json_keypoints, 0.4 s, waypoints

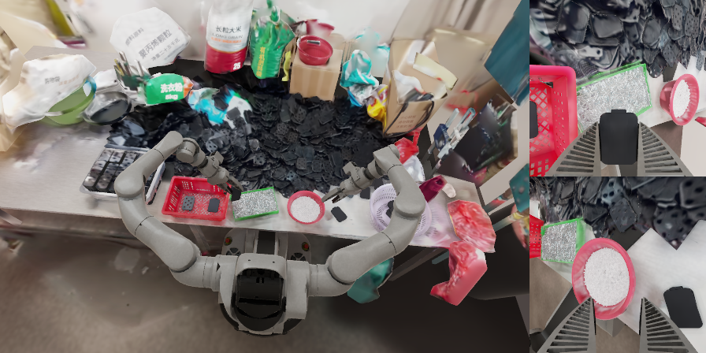R 467 -293 141, -11 53 -84, 28 -79 -54, 67. L 475 159 164, -4 -52 -85, -2 -85 52, 53. Camera -196 -19 1346, 54 3 -84, 7 -100 1
{"right": {"points": [480.0, -356.6, 241.6, 454.7, -258.3, 164.3, 479.1, -327.4, 117.4]}, "left": {"points": [479.4, 221.6, 266.0, 474.1, 127.6, 183.0, 475.9, 189.9, 144.7]}}

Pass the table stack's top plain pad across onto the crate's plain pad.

{"right": {"points": [456.1, -393.2, 210.8, 432.5, -335.7, 99.2, 475.3, -411.3, 85.8]}, "left": {"points": [471.3, 269.7, 266.3, 476.9, 217.6, 152.8, 479.1, 286.4, 142.7]}}
